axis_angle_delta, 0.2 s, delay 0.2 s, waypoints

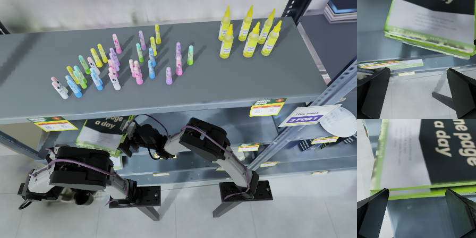R 247 292 39, 34 91 -23, 94 -35 0, 87. L 139 453 91, 90 -10 -43, -9 -99 5, 87. Camera -171 49 931, 50 -1 -87, -5 -100 -1

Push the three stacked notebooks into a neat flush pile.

right position: -0.4 -1.0 0.6; rotation: -0.99 0.07 0.13 1.0
left position: 0.0 -0.2 0.1; rotation: -0.84 -0.43 0.34 0.9
